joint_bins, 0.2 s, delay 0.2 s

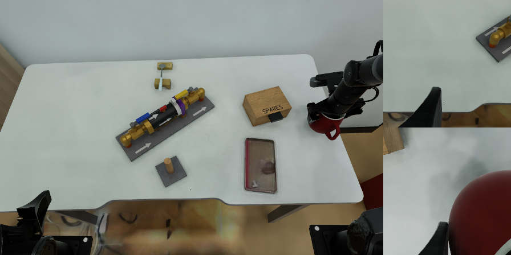R joints -15 123 -65 -10 29 -12, 364 -406 85, 8 -8 -99, 6 -99 8, 91. L joints 2 -2 -28 0 72 1, 82 306 339, 76 2 -65, 1 -100 -2, 100. Camera -10 0 728, 48 2 -87, -3 -100 -3

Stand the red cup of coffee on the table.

128 133 127 124 124 133 127 128 128 128 128 128 128 255
